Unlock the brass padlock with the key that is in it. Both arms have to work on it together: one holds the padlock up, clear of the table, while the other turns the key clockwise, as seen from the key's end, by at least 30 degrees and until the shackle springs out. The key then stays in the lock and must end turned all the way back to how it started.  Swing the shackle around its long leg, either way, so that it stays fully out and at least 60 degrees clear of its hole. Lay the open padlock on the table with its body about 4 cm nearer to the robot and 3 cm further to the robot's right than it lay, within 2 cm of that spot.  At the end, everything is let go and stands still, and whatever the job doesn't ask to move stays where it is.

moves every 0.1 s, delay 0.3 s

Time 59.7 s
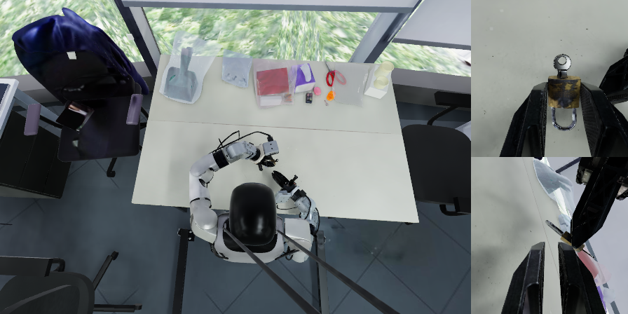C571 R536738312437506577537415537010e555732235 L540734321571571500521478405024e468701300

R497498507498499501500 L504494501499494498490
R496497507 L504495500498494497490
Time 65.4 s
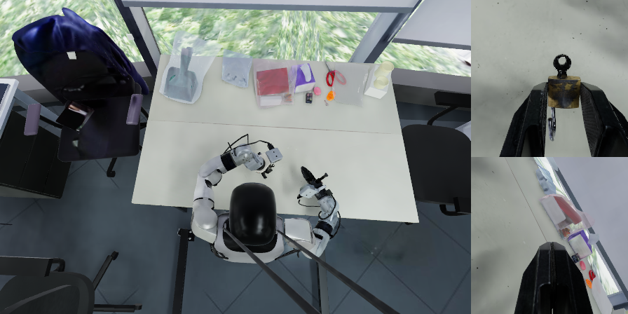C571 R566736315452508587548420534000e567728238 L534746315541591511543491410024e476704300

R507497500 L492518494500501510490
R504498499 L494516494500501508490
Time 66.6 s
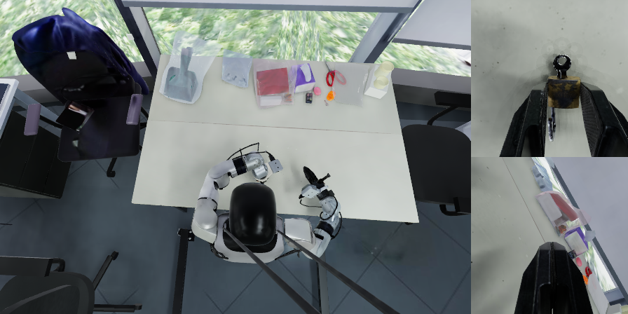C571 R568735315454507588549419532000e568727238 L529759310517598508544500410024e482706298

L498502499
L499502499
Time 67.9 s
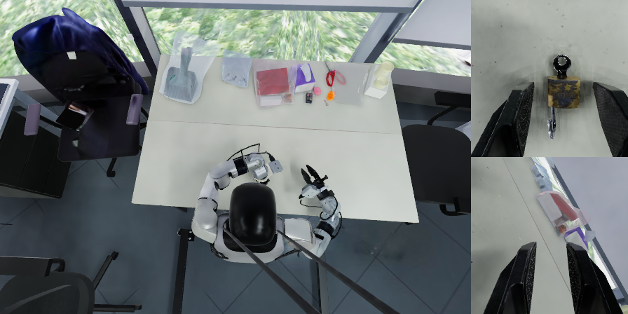C571 R568735315454507588549419532025e568727238 L529760310516598509543501410047e483706298

L500487499500505499500
L499476499500509499500
L501470497499511498500
L499475496500511495500
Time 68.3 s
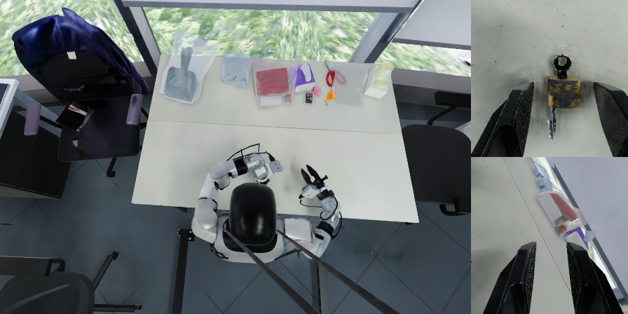C571 R568735315454507588549419532025e568727238 L529760310516598509543502410047e483705298

L496480494501510492500e479488506
L496483495502509491500e476488505
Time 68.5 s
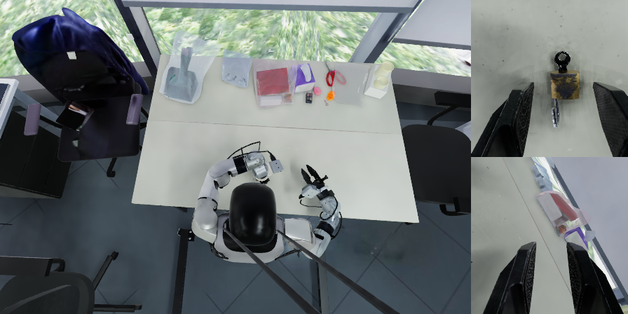C571 R568735315454507588549419532025e568727238 L529754310516598509536502407047e482703299

L499488496502507493500
L502491494500506493500
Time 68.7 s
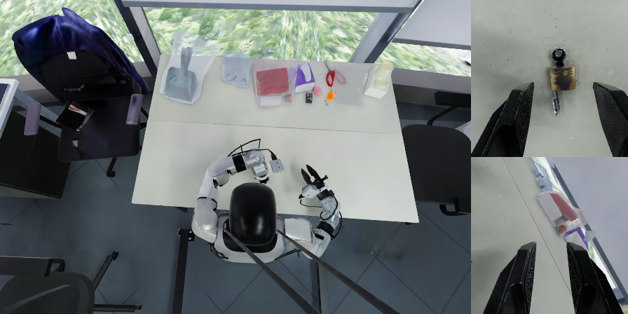C571 R568735315454507588549419532025e568727238 L527751309520598507530501405047e479701300

L499491499502504493500
L498490500502504492500e482492501
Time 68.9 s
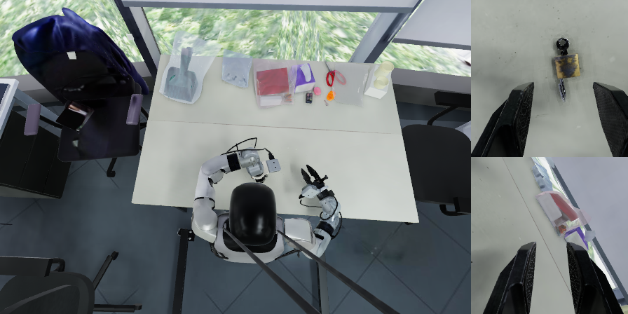C571 R568735315454507588549419532025e568727238 L527749308524597506525500403047e476699301

L498491499502505493500e482489501
L499491500503505493500
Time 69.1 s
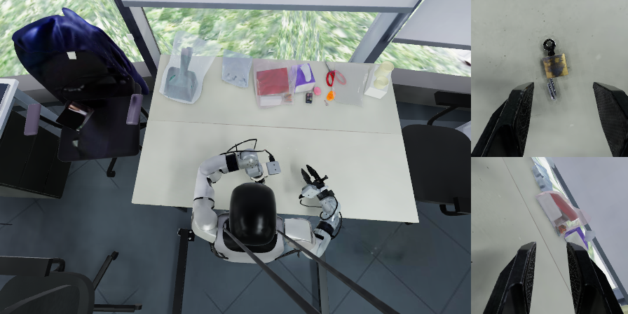C571 R568735315454507588549419532025e568727238 L526748307527596506522500403047e474699301

L502494499502503494500
L502495502502501495500
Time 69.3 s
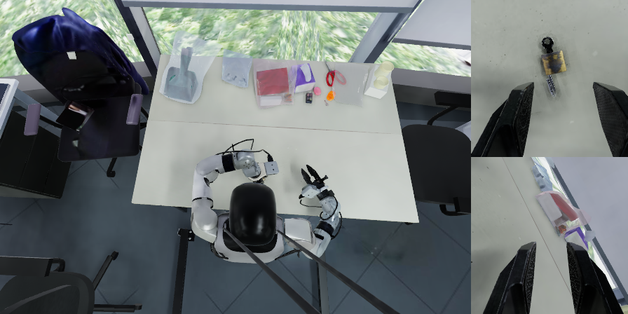C571 R568735315454507588549419532025e568727238 L525746307531595506519500402047e471698301

L504496502501499496500
L503497503501499497500
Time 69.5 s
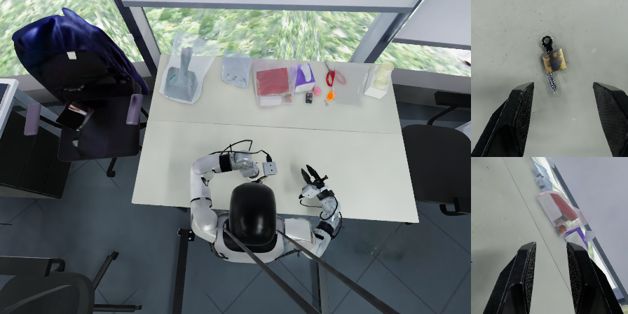C571 R568735315454507588549419532025e568727238 L524745306533594506516500401047e469697301

L503497503
L503497502
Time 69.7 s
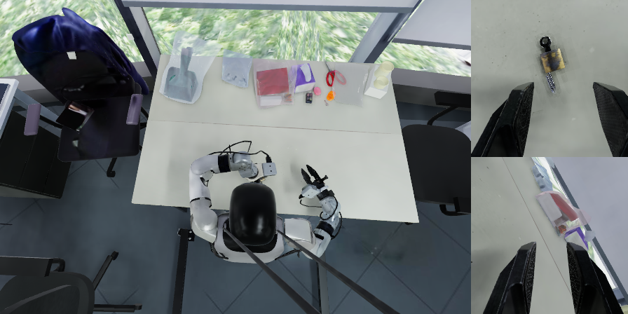C571 R568735315454507588549419532025e568727238 L524745306534594505515500401047e468697301

L502498503
L501499502
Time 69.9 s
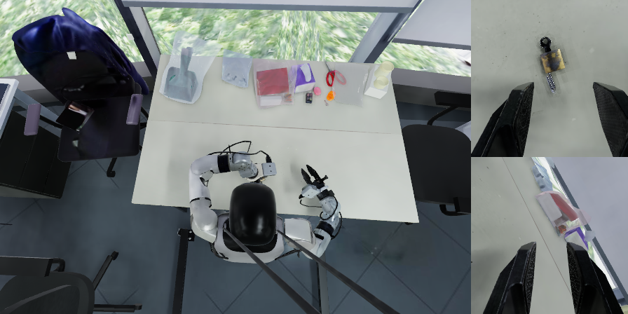C571 R568735315454507588549419532025e568727238 L525745306535594506515500401047e468697301

hold
hold
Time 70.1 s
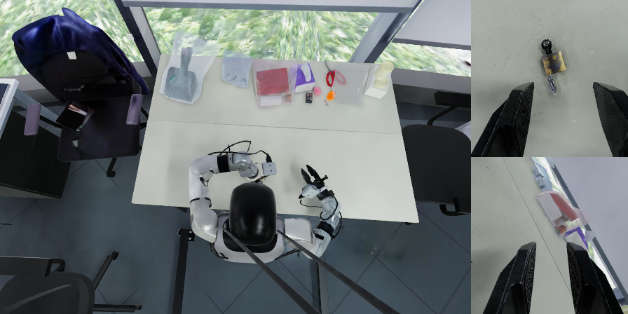C571 R568735315454507588549419532025e568727238 L525745306536593506516500401047e468697301

hold
hold
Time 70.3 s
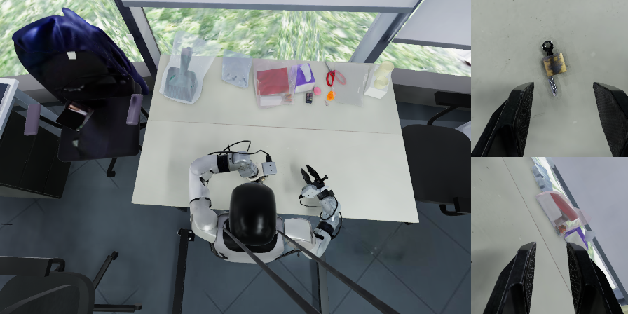C571 R568735315454507588549419532025e568727238 L525744307536593506516500401047e468697301

hold
hold
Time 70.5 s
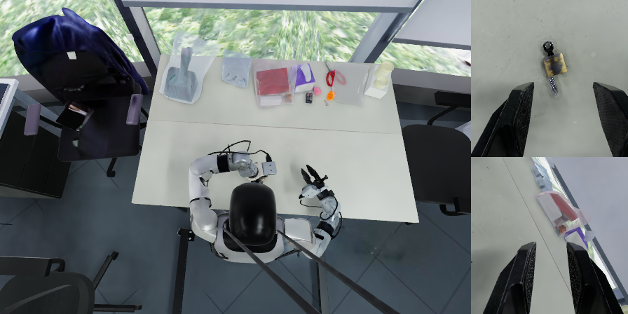C571 R568735315454507588549419532025e568727238 L525744307536593506516501401047e468697301

hold
hold
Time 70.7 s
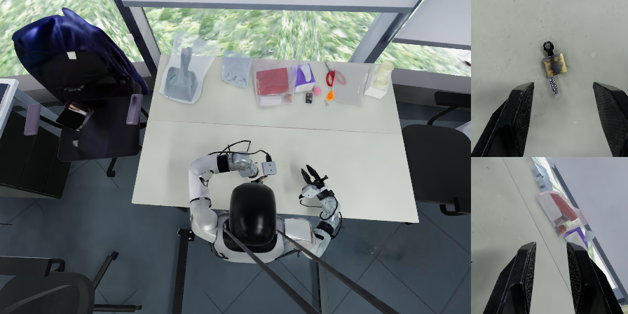C571 R568735315454507588549419532025e568727238 L525744307536593506516500401047e468697301

hold
hold
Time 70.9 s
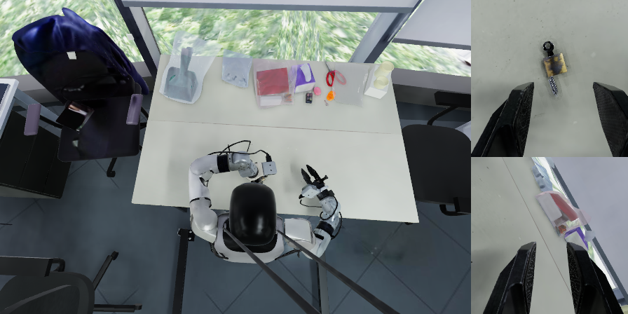C571 R568735315454507588549419532025e568727238 L525744307536593506516500401047e468697301

hold
hold
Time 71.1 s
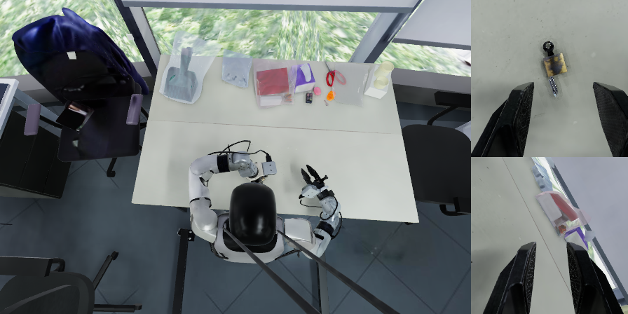C571 R568735315454507588549419532025e568727238 L525744307536593506516500401047e468697301

hold
hold
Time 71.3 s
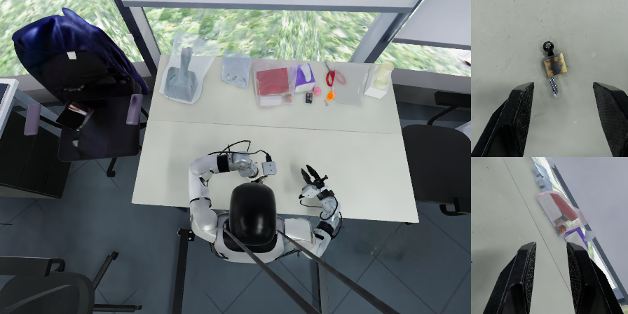C571 R568735315454507588549419532025e568727238 L525744307536593506516500401047e468697301

done
